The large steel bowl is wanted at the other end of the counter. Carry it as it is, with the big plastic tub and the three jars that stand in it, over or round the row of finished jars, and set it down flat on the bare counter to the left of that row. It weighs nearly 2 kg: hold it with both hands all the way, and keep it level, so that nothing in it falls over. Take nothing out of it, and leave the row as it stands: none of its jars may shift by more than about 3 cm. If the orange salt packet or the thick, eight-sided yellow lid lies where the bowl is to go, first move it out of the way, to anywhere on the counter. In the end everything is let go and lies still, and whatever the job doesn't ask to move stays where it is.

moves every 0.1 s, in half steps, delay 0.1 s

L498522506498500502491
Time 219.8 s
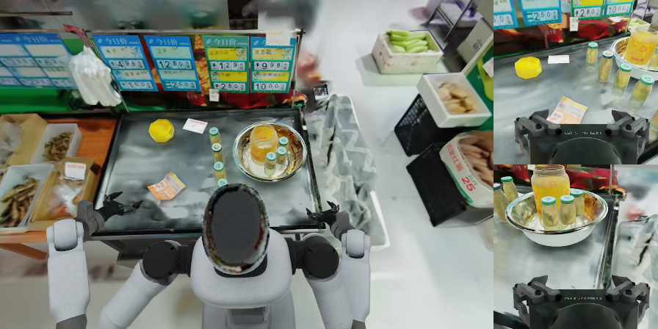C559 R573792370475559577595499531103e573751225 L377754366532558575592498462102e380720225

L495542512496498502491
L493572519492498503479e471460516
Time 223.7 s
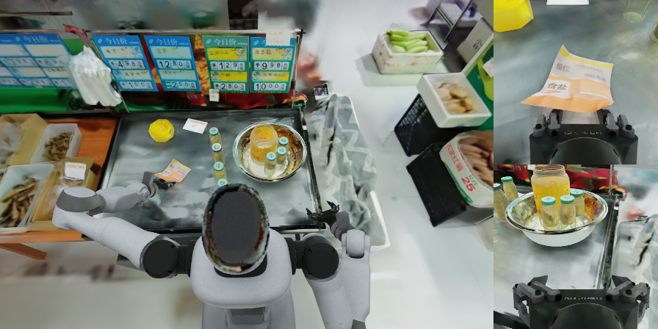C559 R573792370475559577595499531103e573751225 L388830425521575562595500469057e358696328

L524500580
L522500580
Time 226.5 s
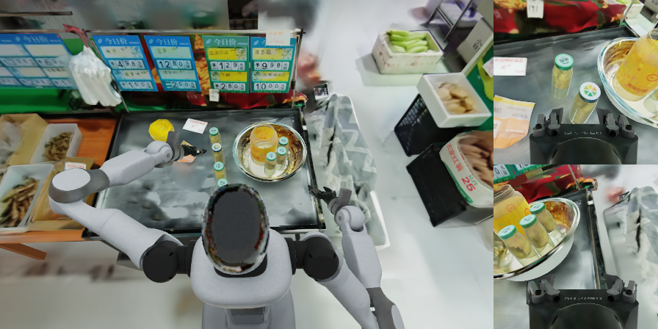C559 R578796399480561577595532498078e602756251 L443777444543571556588481457057e366678336

R499500564488524521493e530518578 L589504593501506490500
R493498562486524521495e528516580 L583510598501506490500e569534589
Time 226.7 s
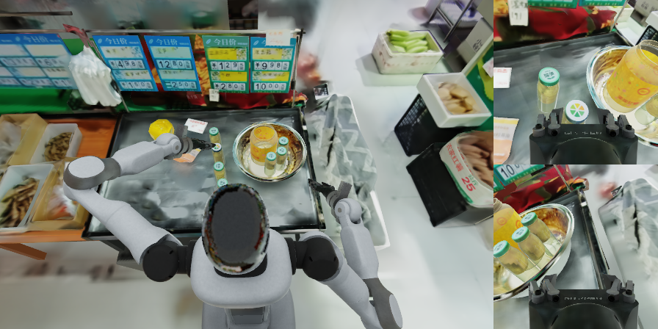C559 R577795406482562576591541489073e604759260 L454777453547569555586477455057e374679346

R492492560487524519495 L579516600499506490500e574546584
R486490557488524521500 L574520604499504490500
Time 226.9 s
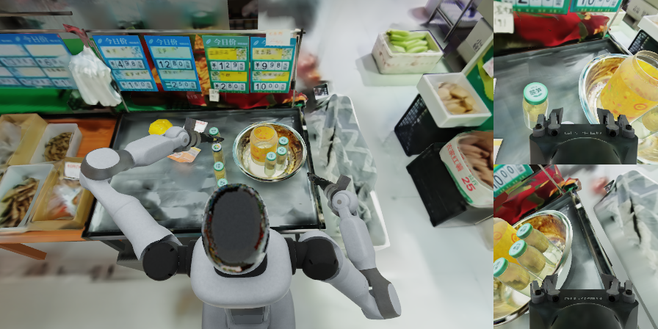C559 R576794413484564575586547479070e604763268 L464779462552567553584473452057e382683355

R482486553488522521500e516508577 L572524608501502492500
R480486549488522521500e530490576 L568528609501502492500
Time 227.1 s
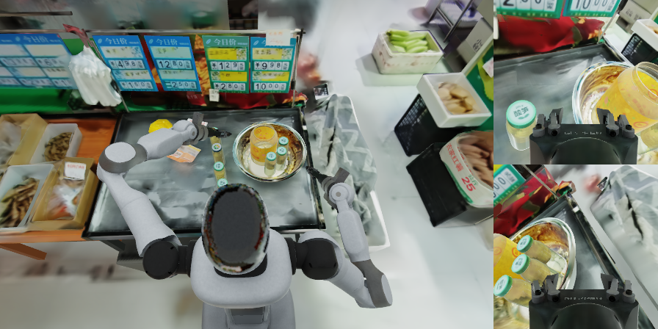C559 R574792418484564575581552473069e604765275 L471781470554566552582471450057e389686362

R487490539487520515500 L558528603501502492500
R484494531487518515500 L547526600501500492500
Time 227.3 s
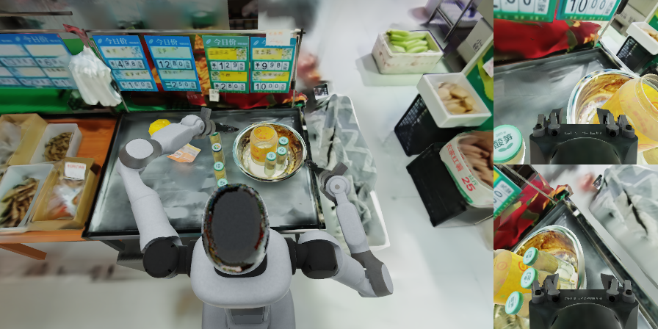C559 R571788425485565575573558464069e605766285 L481785481559564550579468448057e404695370

R488496521489514511500e519486546 L526518576
R491502511491510507500e528474530 L512510557502498498500
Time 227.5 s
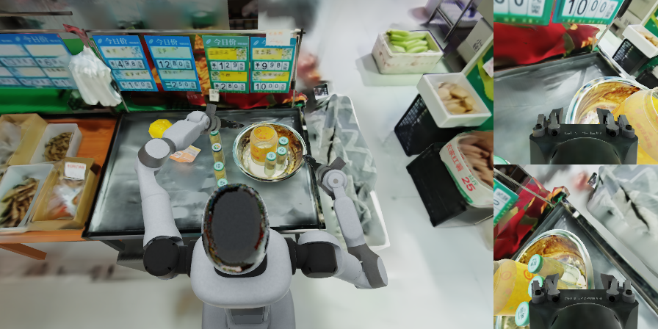C559 R568786429485565575567562460069e605766290 L487787489560563549578466448057e413701374

R504514496490504501500 L498502532
R505520486492502501500 L493502514
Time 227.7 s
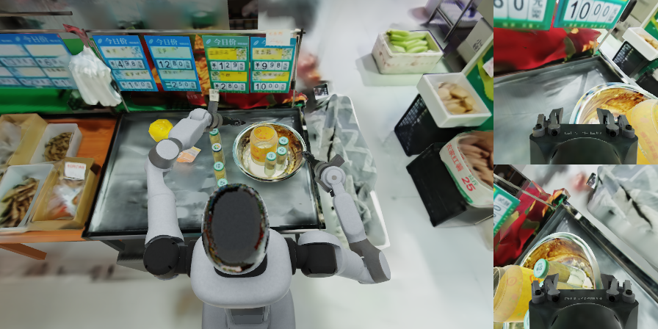C559 R567785430485565574566563459069e607765292 L487787492561562550578466448057e417704375

R511520485492502499500 L492502503
R509520485492502499500 L498504498
